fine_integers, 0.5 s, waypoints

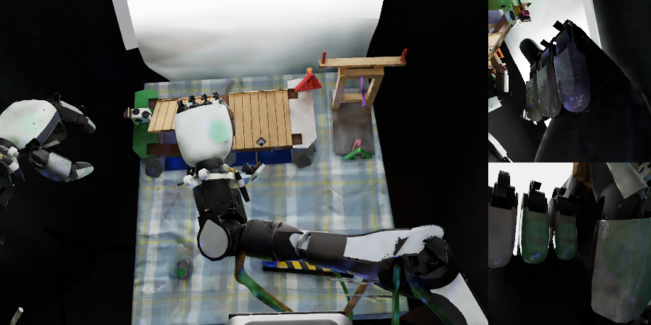R 538 128 135, 46 57 -67, -80 -5 -60, 5, tips 51 87 61, 57 57 70, 29 84 -6, 46 77 -14, 60 74 -27. L 488 322 167, 6 -75 -66, 100 1 8, 55, tips 22 -111 81, 27 -34 87, 19 -76 9, 36 -75 -1, 51 -74 -12. Camera 165 -7 924, 36 6 -93, 1 -100 -6
53764,12779,13522,-18330,14054,-265,509,5093,8716,6134,5742,5660,7040,2909,8427,-590,4623,7724,-1395,6003,7397,-2712,48805,32241,16681,17179,16746,-6878,5512,2230,-11132,8086,2701,-3382,8729,1873,-7625,897,3570,-7540,-70,5138,-7440,-1202

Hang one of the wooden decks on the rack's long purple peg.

55972,12841,20265,-18167,13810,-631,0,5074,8379,5991,5728,5825,6976,2907,8426,-591,4623,7724,-1396,6003,7397,-2713,48806,32226,16686,17179,16745,-6879,6036,2239,-11088,8083,2709,-3439,8718,1873,-7625,897,3570,-7540,-71,5140,-7441,-1198
